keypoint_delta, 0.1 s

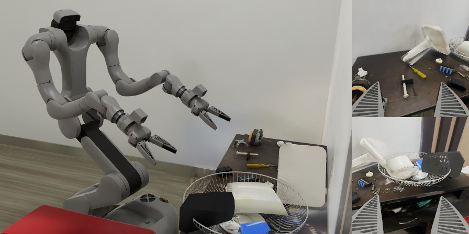R -44 668 1382, 73 44 -53, -58 -1 -81, 119. L 220 668 1744, 73 44 -53, -59 2 -81, 119. Base. Camera 820, 0 34 94, 100 0 0

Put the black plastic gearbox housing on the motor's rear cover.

R500500500500500500500500500 L500500500500500500500500500 B510498492
